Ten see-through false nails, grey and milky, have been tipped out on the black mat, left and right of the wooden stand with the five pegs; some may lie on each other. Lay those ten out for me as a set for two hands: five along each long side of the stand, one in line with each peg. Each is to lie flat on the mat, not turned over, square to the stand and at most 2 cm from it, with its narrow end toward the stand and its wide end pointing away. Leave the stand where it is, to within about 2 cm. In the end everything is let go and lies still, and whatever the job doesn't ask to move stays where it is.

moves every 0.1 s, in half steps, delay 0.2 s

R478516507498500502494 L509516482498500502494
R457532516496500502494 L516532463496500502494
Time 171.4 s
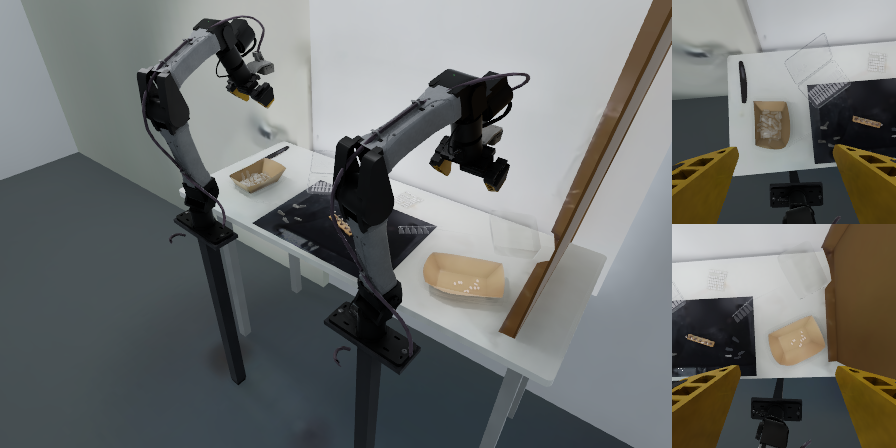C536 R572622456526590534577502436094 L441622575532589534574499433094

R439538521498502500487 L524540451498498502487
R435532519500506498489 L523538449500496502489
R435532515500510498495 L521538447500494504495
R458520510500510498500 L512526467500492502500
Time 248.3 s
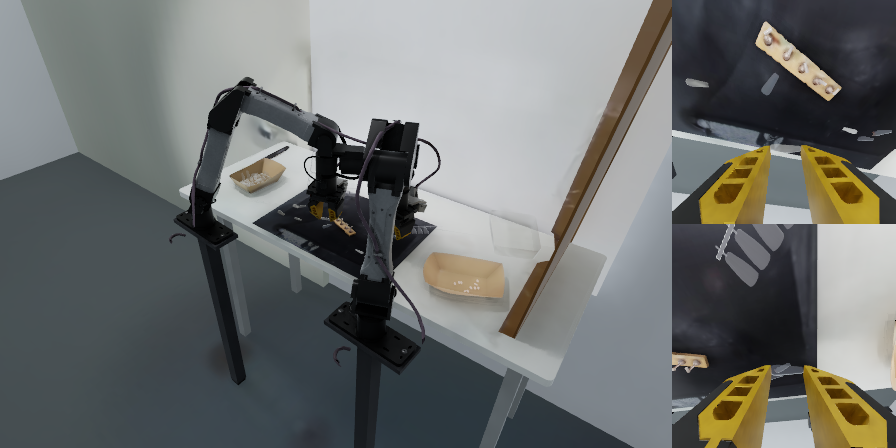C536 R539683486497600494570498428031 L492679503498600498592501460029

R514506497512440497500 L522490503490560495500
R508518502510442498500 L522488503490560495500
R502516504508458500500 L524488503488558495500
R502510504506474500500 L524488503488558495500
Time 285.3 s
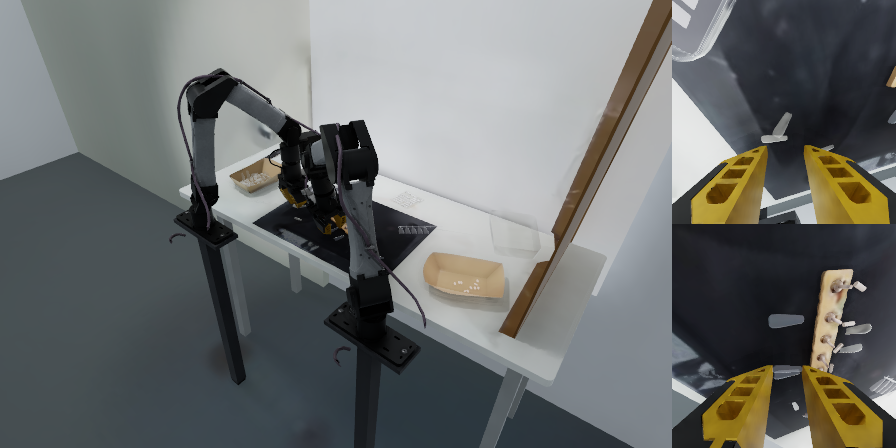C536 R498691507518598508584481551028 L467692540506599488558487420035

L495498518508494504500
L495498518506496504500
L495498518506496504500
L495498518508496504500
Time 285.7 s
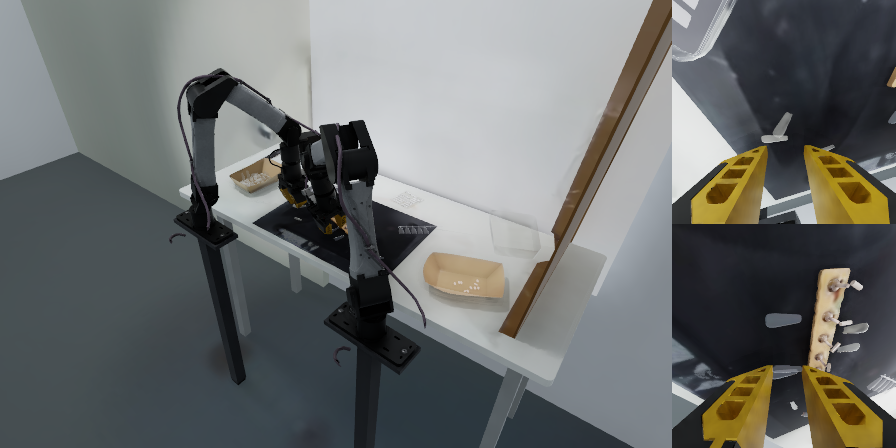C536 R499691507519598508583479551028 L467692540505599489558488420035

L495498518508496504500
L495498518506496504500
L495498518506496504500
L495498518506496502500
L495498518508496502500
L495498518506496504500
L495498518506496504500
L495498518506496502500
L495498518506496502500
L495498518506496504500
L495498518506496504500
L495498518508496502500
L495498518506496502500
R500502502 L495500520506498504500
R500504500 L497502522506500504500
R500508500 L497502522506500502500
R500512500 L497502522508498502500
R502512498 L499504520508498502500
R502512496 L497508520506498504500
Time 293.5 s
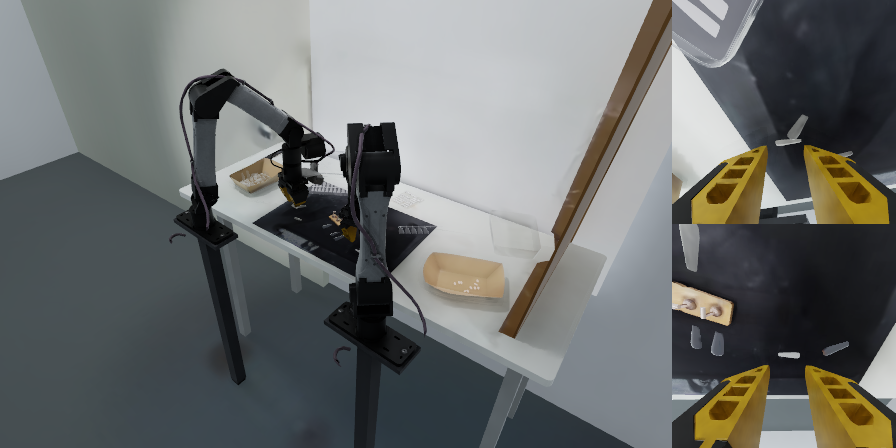C536 R515688487502600498580498440034 L466693543498600499556500417035

R500522490498508506500 L504498500
R498520490498506504500 L504498500
R498514490498504504500 L504498502
R500510490 L504498502
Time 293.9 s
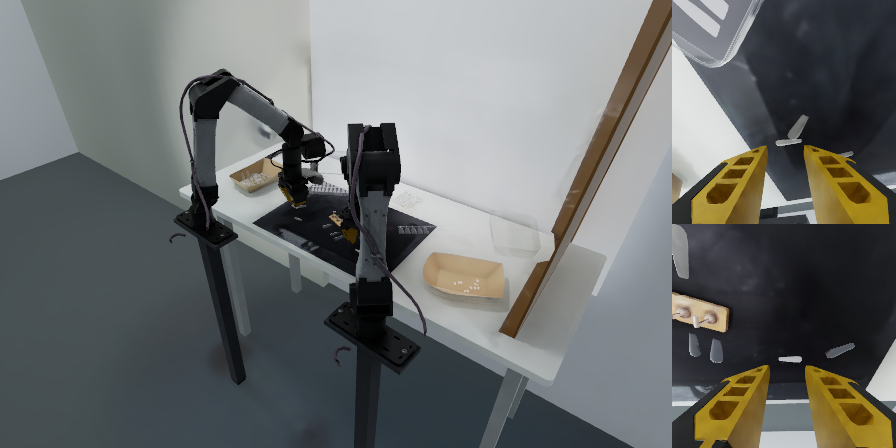C536 R515690487501600499577499437034 L466693543498600499556500417035

R500508490 L504498502
R498506490 L504496502
R498506492 L504496502
R498506492 L504496502
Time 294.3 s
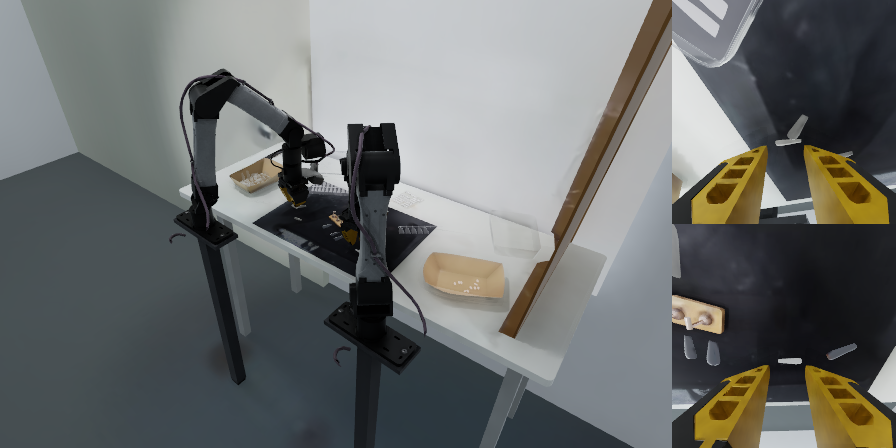C536 R515691487501600498577498436034 L466693543498600499556500417035

R498506492 L504498502
R498506492 L504498502
R498506492 L504498502
R498506492 L502498502
R500504494 L504496502
L504496502
L504498502
L504498502
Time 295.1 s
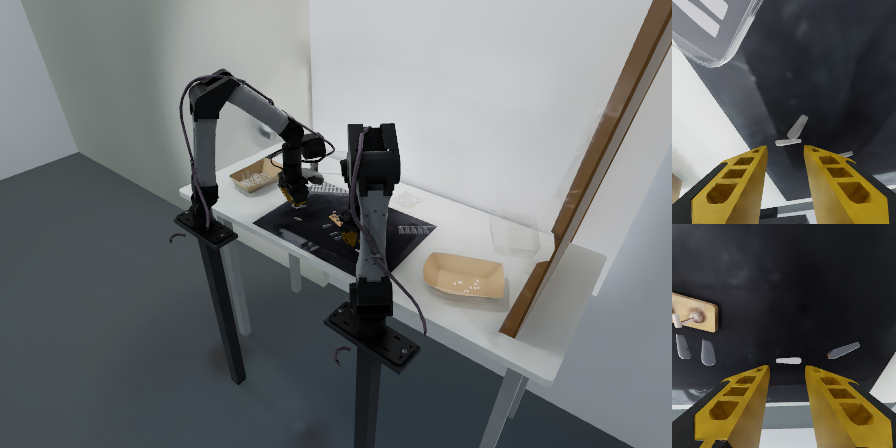C536 R515692486500600498577499436034 L466693543498600499556500417035

L504498502
L504496502
L504496502
L504496502
L504496502
L504496502
L504496502
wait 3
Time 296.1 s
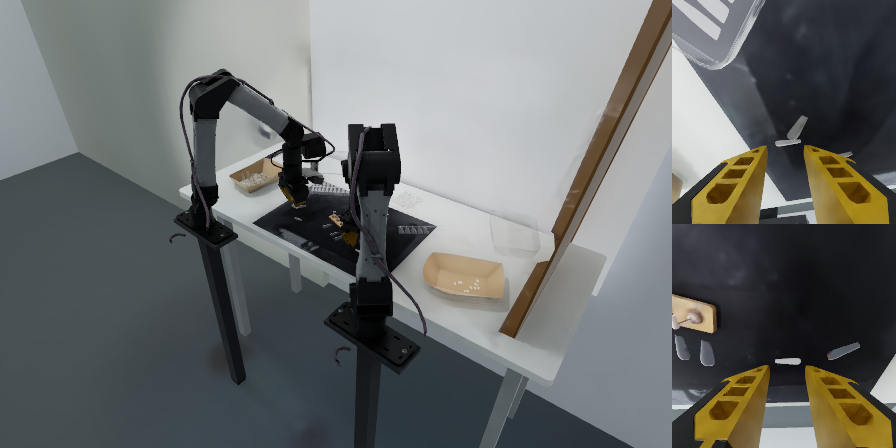C536 R515692485499600497576499435034 L466692544499600499556500417035

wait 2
R502504502 L496506500500486500500
R502508504 L494512500500474500500
R504508502 L494512500500476500500
R502512498 L490518498498482502500
R502518496 L486524497498490504500
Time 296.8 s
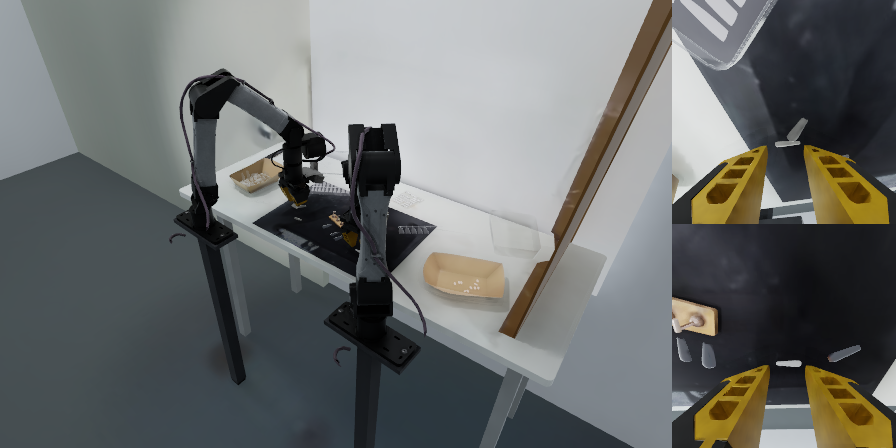C536 R515692486499600499576500435034 L467692544500600500561500421035

R500516496 L486524497498494504500
R500516494494498500500 L482524495498496506500
R500518490492498500500 L480522495496498506500
R500518492492498500500 L480520495496498506500
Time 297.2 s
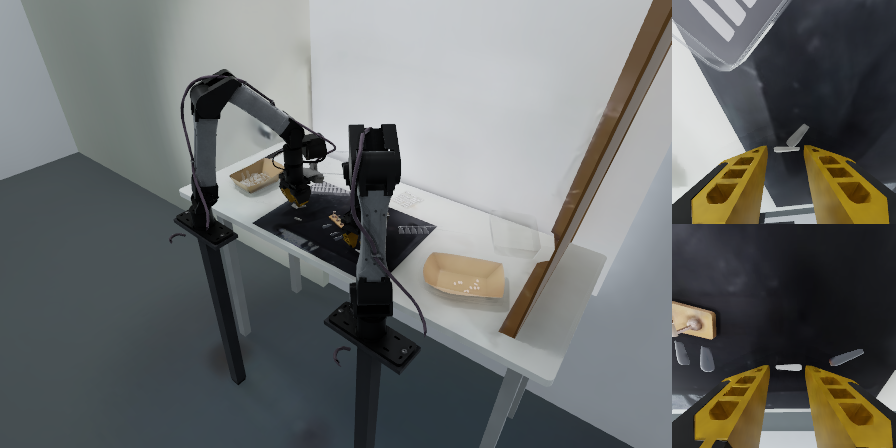C536 R516693486499600500576501435034 L467694544500600500565500424035

R500518492492498500500 L482518495
R500516492492498500500 L484514495
R500516492494498500500 L484514495
R500514492494498500500 L484514495
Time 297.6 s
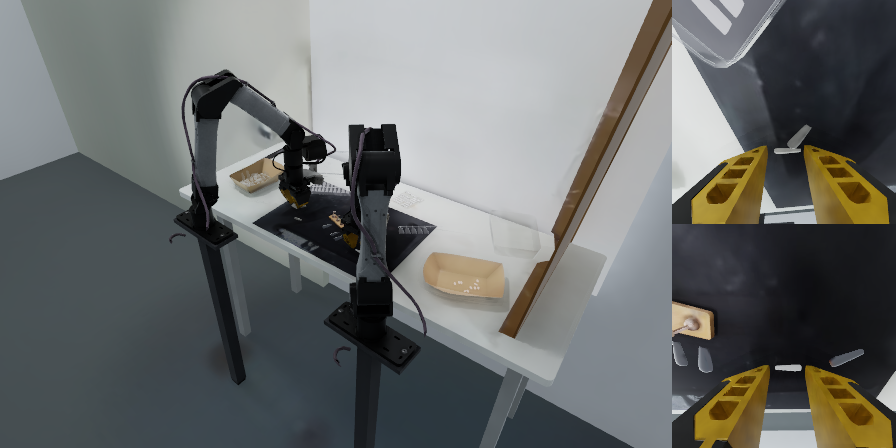C536 R516694486499600499576501435034 L467694544499600500565501424035

R500514492494498500500 L484514495
R500514494494498500500 L484514495
R500514494494498500500 L484514495
R500514494494498500500 L488510495
R500514494494498500500 L496506496
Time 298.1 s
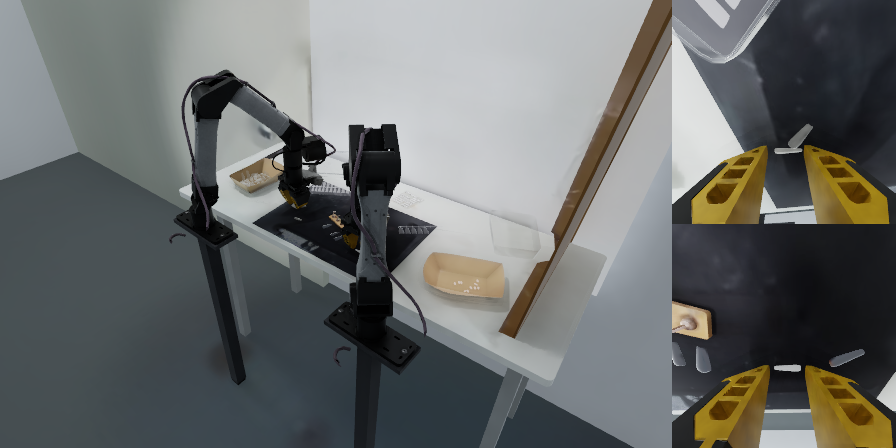C536 R516694486499600499576500435034 L466695543498600499565501424035

R500514494494498500500 L496506496
R500510496 L496506496
R500506498 L496506498
R500506498 L494506498
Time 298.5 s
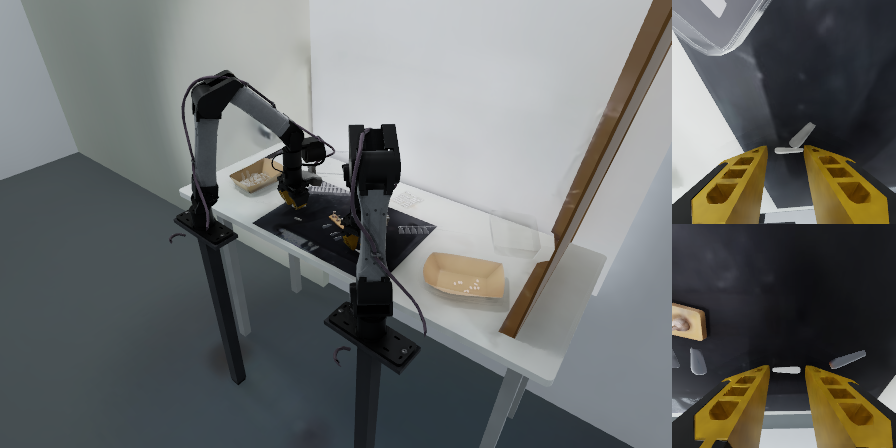C536 R516695485499600498576500435034 L465695543498600499565501424035

R500506498 L496506496500500500487
R500506498 L496506496500500500487
R500506498 L492506498500500502493
R500506498 L490506500
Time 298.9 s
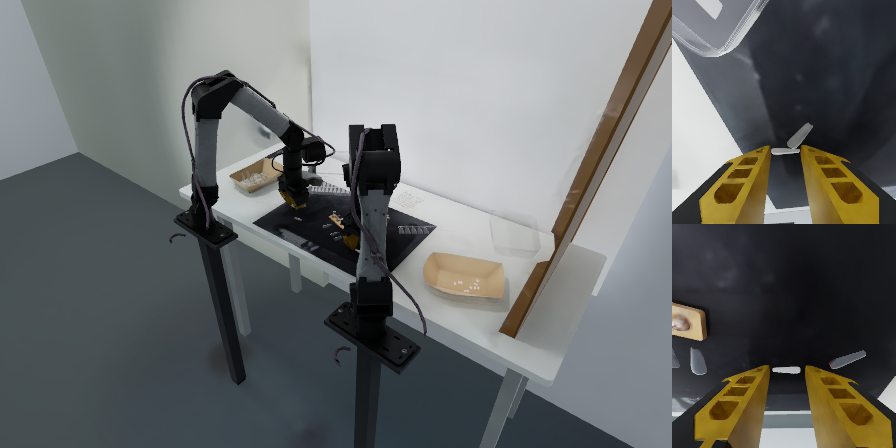C536 R516695485498600498576500435034 L466695543499600499565500424027

R500506498 L490506500
R500506498 L490506498
R500506498 L502480504504500498506
R500506498 L512454509506500492500
R500506498 L512436509504514494500
R500506498 L519418513504530492500
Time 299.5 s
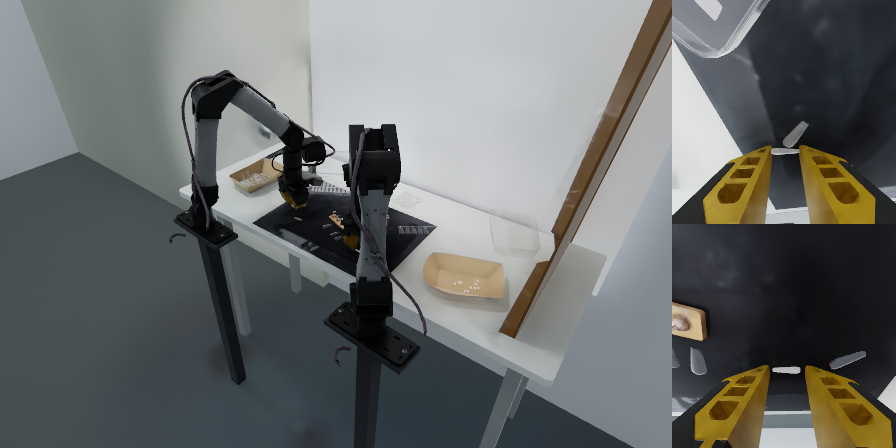C536 R516695485498600498576500435034 L466695543498600499565500424026

R500506498 L530410508504544492500
R500506498 L536408504502552492500
R500506498 L544424500500554492500
R498506498 L548444496498556494500
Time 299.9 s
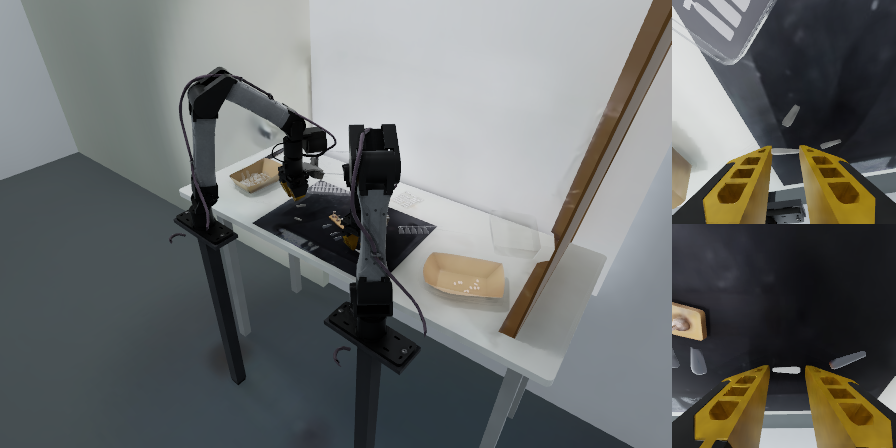C536 R516695485498600498576500435034 L466686543496600497556500417026

R500506498 L547472488494558498500
R500506498 L547492484492558500500
R500506498 L549500480490558500500
R500506498 L551498477490558500500
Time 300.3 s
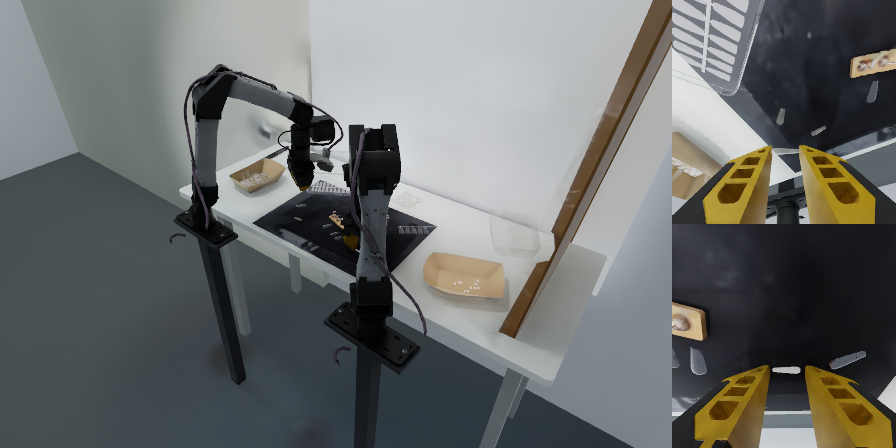C536 R516695485498600498576500435034 L473679543496600497533499406026

R500506498 L555496477490558498500
R500506498 L557498475488556499500
R498506498 L557498475486556499500
R500506498 L559498473486556499500
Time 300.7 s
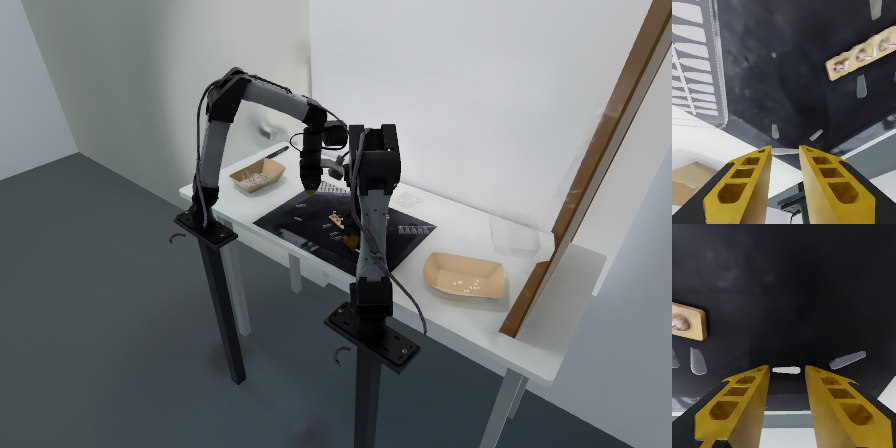C536 R516695485498600498576500435034 L480681541491600496507497400026

R500506498 L559496473484556497500
R500506498 L561492473484556495500
R500506498 L561490473484556495500
R500506498 L561490473484556495500
